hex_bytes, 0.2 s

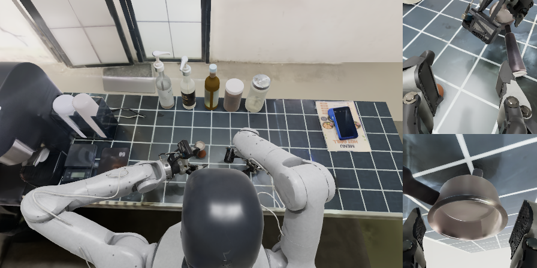R 243 1015 383, 32 95 4, 28 -13 95, 92. L -4 911 364, 87 27 41, 43 0 -90, 59. Camera 1070, -1 89 47, 100 1 0

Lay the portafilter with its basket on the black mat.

8037F17BC8098017FE3A7800800800800800800804
